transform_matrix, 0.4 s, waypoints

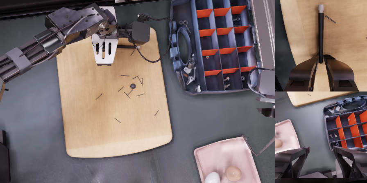R 75 -279 150, 11 39 -91, 97 -25 1, 54. L 287 72 30, 2 -1 -100, -99 15 -2, 8. Camera 14 24 888, 15 -2 -99, -14 -99 0
right matrix: 0.228 0.967 0.109 0.075 0.884 -0.253 0.394 -0.279 0.409 0.006 -0.913 0.150; gripper: 0.054
left matrix: -0.150 -0.989 0.016 0.287 -0.989 0.150 -0.011 0.072 0.008 -0.017 -1.000 0.030; gripper: 0.008

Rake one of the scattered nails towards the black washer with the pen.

left matrix: -0.157 -0.988 0.006 0.250 -0.988 0.157 -0.002 0.075 0.001 -0.006 -1.000 0.033; gripper: 0.000
